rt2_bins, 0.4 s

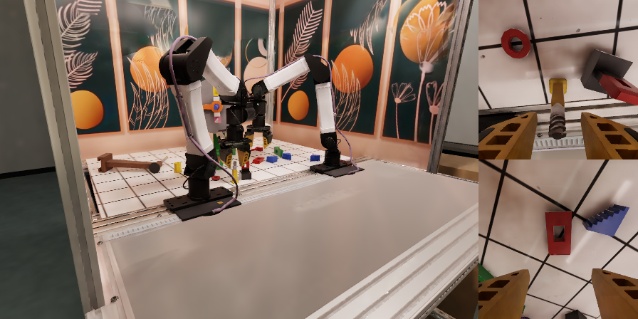R 244 -100 79, 0 1 -100, -86 -50 -1, 59. L 79 128 70, -1 0 -100, -11 -99 0, 40. Camera -667 608 328, 80 -54 -26, -55 -83 0

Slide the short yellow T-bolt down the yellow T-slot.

0 128 128 128 128 128 128 92 128 128 128 128 128 128 156
